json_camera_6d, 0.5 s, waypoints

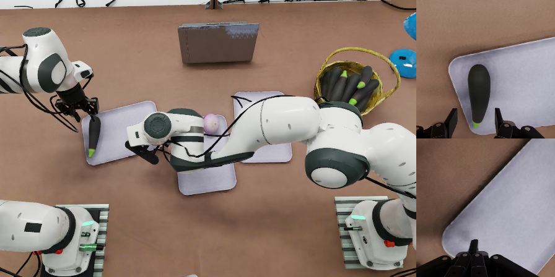R -209 -5 1048, -24 8 97, -84 -53 -16, 0. L -448 -73 1002, 2 59 81, 100 -5 1, 54. Camera 1025, 0 -32 -95
{"right": {"position": [-0.209, -0.005, 1.048], "rotation": [-0.497, 0.846, -0.192, -0.835, -0.527, -0.159], "gripper": 0.000}, "left": {"position": [-0.448, -0.073, 1.002], "rotation": [-0.046, -0.807, 0.589, 0.999, -0.047, 0.015], "gripper": 0.054}}

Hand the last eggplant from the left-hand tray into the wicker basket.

{"right": {"position": [-0.208, 0.000, 1.061], "rotation": [-0.497, 0.846, -0.193, -0.835, -0.527, -0.156], "gripper": 0.000}, "left": {"position": [-0.444, -0.049, 1.048], "rotation": [-0.020, -0.807, 0.590, 1.000, -0.021, 0.006], "gripper": 0.054}}
